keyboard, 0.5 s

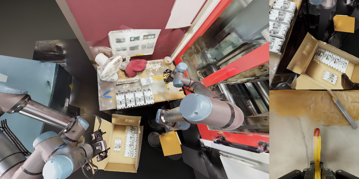R 432 927 414, 0 100 -1, -99 0 -15, 12. L -118 682 -106, 34 93 13, 35 0 -94, 88. Camera 974, 8 94 33, 100 -8 0

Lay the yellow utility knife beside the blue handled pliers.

R> a34 r27 s1 q5 x12
